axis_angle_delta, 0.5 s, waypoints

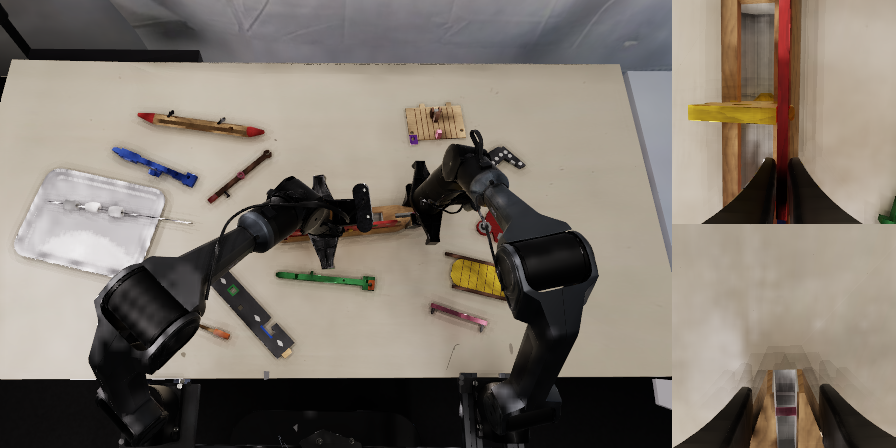R 357 -166 29, -3 25 -97, -99 -10 1, 35. L 316 -11 74, 19 -23 -95, -98 -10 -17, 5. Camera 7 2 933, 34 -2 -94, 0 -100 2

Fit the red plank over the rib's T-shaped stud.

right position: 0.0 0.0 0.0; rotation: 0.23 0.18 -0.96 0.1; gripper: 0.0
left position: -0.2 1.1 0.0; rotation: -0.21 -0.96 0.15 0.3; gripper: 0.0
